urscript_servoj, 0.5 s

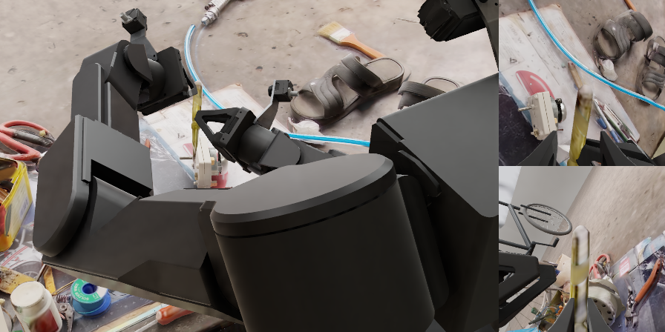R joints -24 -4 19 -57 -62 8 -2, 602 -6 152, 93 36 -2, 17 -49 -85, 9. L joints 54 -9 -45 44 70 -14 -54, 629 13 191, 30 -68 -67, -50 -71 51, 31. Camera -296 421 945, 65 -37 -67, -49 -87 0
servoj([-0.4159, -0.0774, 0.3260, -0.9958, -1.0764, 0.1367, -0.0355]) # right
rq_move(233) # right
servoj([0.9443, -0.1500, -0.7807, 0.7594, 1.2165, -0.2367, -0.9438]) # left
rq_move(176) # left

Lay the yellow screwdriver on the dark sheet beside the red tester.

servoj([-0.4289, -0.0727, 0.3509, -0.9706, -1.1068, 0.1373, -0.0602]) # right
rq_move(247) # right
rq_move(178) # left
